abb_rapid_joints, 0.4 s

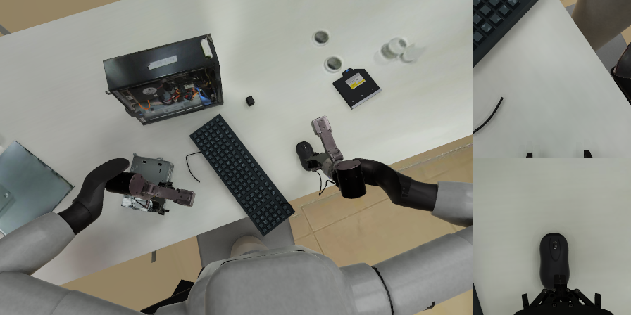R joints 90 81 -128 -133 109 18 -51, 315 -273 99, 44 -1 -90, 11 -99 7, 0. L joints -93 61 131 -107 -18 12 -50, 279 235 36, -16 -20 -97, -92 39 7, 71. Camera 174 19 1006, 20 -4 -98, -20 -98 0
T_ROB_R: MoveAbsJ [90.5,81.2,-128.3,-133.4,109.2,17.9,-51.5], vmax, fine, tool0;
T_ROB_R: g_MoveTo 0.0;
T_ROB_L: MoveAbsJ [-92.9,60.5,131.4,-106.9,-17.7,12.4,-49.8], vmax, fine, tool0;
T_ROB_L: g_MoveTo 70.6;

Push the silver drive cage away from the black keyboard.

T_ROB_L: MoveAbsJ [-90.8,65.0,128.4,-105.2,-10.9,5.2,-53.0], vmax, fine, tool0;
